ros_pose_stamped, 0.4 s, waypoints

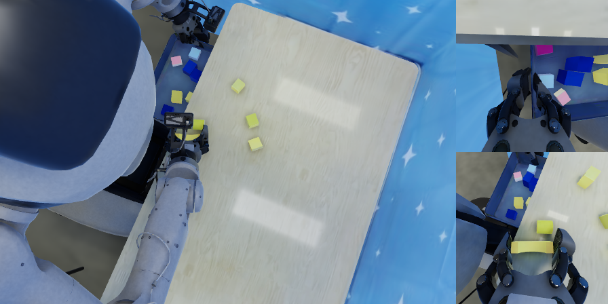R 120 116 23, -28 71 -64, 93 36 -1, 84. L 29 388 -63, 53 -12 -84, 0 -99 14, 2. Camera 308 -59 1103, -6 15 -99, 92 39 0
right_pose: {position: {x: 0.1203, y: 0.1159, z: 0.0231}, orientation: {x: -0.515, y: -0.746, z: -0.234, w: 0.351}}
right_gripper: {position: 0.0843}
left_pose: {position: {x: 0.0292, y: 0.3882, z: -0.0628}, orientation: {x: 0.960, y: 0.017, z: 0.272, w: 0.066}}
left_gripper: {position: 0.0024}

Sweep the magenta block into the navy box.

right_pose: {position: {x: 0.0983, y: 0.1599, z: 0.0246}, orientation: {x: -0.435, y: -0.795, z: -0.202, w: 0.370}}
right_gripper: {position: 0.0444}
left_pose: {position: {x: 0.0292, y: 0.3882, z: -0.0628}, orientation: {x: 0.960, y: 0.017, z: 0.273, w: 0.067}}
left_gripper: {position: 0.0000}
